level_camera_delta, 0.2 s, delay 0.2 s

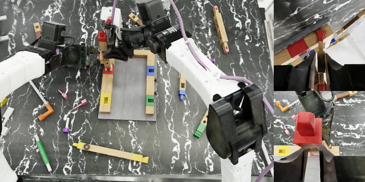R -81 639 360, -92 40 4, 4 0 100, 20. L -116 736 393, 52 75 40, 5 -50 87, 14. Camera 803, 2 94 34, 100 -2 0

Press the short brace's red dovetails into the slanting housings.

R495502495501498501487 L512496497500505496486
